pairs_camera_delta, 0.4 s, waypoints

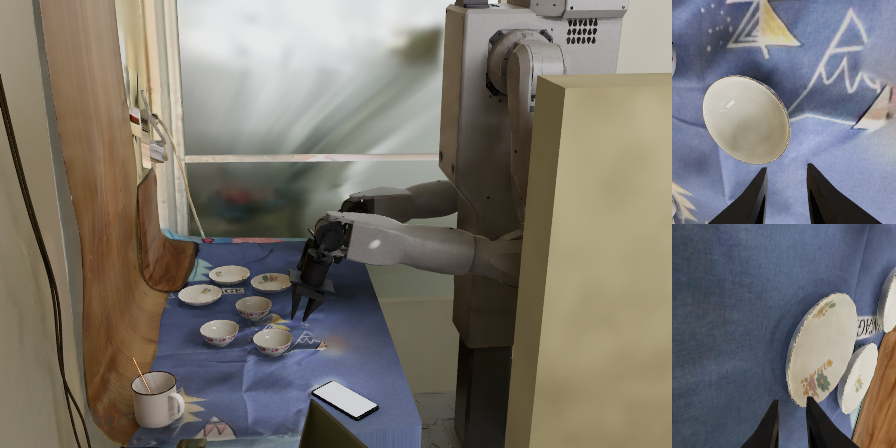R -91 118 2122, -68 74 4, -68 -60 -43, 16. L -84 207 1762, -33 90 29, 94 27 21, 25. Base. Camera 892, 0 -94 -34

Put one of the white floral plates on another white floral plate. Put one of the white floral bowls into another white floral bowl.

R: position x=-17 y=+21 z=+7 grip=+1 | L: position x=-9 y=+29 z=+5 rotation rx=+0.0 ry=-0.4 rz=+0.1 grip=+1 | base forward=+0 left=+0 turn_left=+0.0
